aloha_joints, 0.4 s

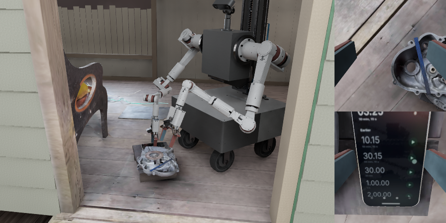R joints 129 -77 -137 -77 33 94 57, 476 -173 108, 8 0 -100, -29 -96 -2, 76. L joints -117 -77 143 -110 -9 103 -59, 621 241 329, 41 3 -91, 8 -100 0, 77. Torso joints 21. Base. Camera 1294 1422 1000, -47 -81 -34, -87 50 0
[-2.039, -1.350, 2.489, -1.923, -0.160, 1.798, -1.031, 0.98, 2.246, -1.351, -2.391, -1.343, 0.568, 1.634, 1.001, 0.97, 0.021, 0.000, 0.000, 0.000]

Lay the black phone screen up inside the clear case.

[-2.039, -1.350, 2.489, -1.923, -0.160, 1.798, -1.031, 1.00, 2.246, -1.351, -2.389, -1.353, 0.571, 1.656, 1.004, 1.00, 0.021, 0.000, 0.000, 0.000]
